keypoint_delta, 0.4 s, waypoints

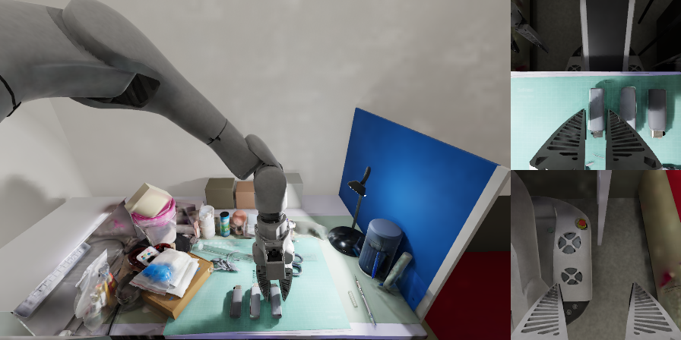R 324 761 138, 0 94 34, 100 0 -1, 119. L 44 547 343, 5 99 -14, -100 5 0, 35. Base. Camera 574, -1 45 89, 100 2 0

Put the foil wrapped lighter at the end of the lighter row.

R499500499500498500500500500 L500470530489500500511500500 B500500500
